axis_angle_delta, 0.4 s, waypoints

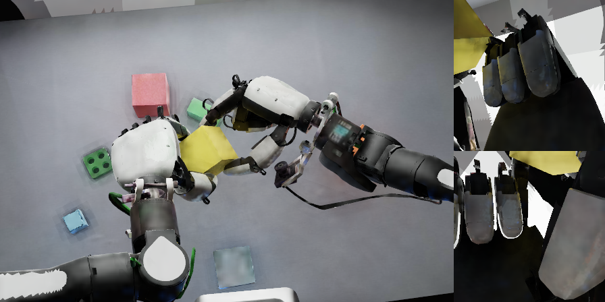R 397 7 142, -39 92 1, -92 -39 0, 56, tips 38 115 70, 42 32 77, 26 76 4, 40 74 -8, 53 73 -26. L 380 46 152, 33 -80 -50, 92 38 0, 57, tips 35 -114 73, 35 -32 76, 20 -73 12, 33 -72 -2, 47 -71 -15. Camera 162 22 974, 26 -3 -96, -11 -99 0

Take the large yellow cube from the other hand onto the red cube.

right position: 0.2 -0.2 0.0; rotation: -0.60 -0.55 -0.58 0.6; gripper: 4.3
left position: 0.0 -0.2 0.0; rotation: -0.27 -0.03 -0.96 0.8; gripper: 3.8; index: 0.0 0.0 0.0
